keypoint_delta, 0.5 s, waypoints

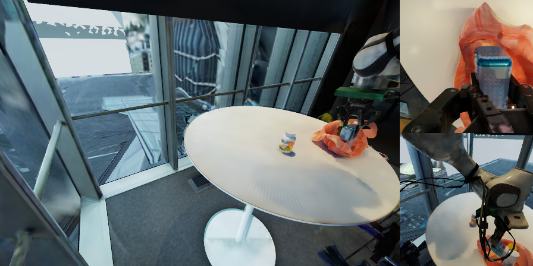R 645 312 598, 6 99 -12, -51 13 85, 37. Camera 427, 1 50 87, 100 -2 0

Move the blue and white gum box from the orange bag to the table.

R501480497482505534521495472
